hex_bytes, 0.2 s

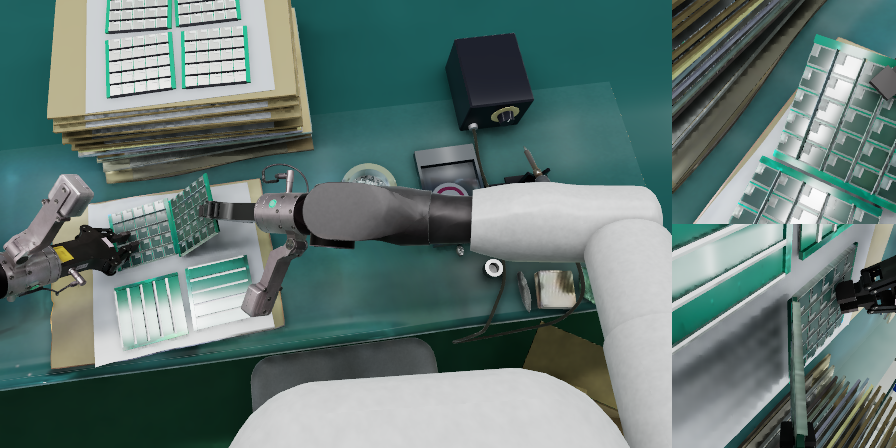R -204 747 266, -80 56 22, -60 -78 -16, 5. L -346 790 228, 43 78 45, 71 2 -71, 16. Camera 815, 0 95 31, 100 0 0

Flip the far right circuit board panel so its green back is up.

7AD8B5747800800800FFF8058007FA800800800BE8
